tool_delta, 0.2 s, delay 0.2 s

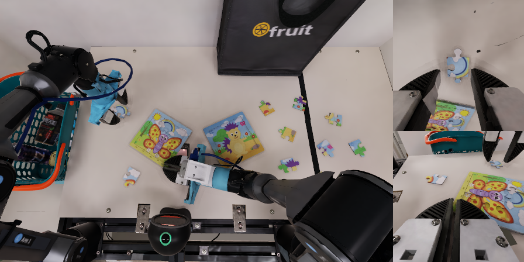R -89 564 52, -90 38 21, 22 -1 98, 4. L -256 560 233, -1 100 -1, 27 1 96, 51. Camera 585, -1 96 28, 100 1 0

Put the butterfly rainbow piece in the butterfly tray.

R471496497501489502499 L504502498499501499501
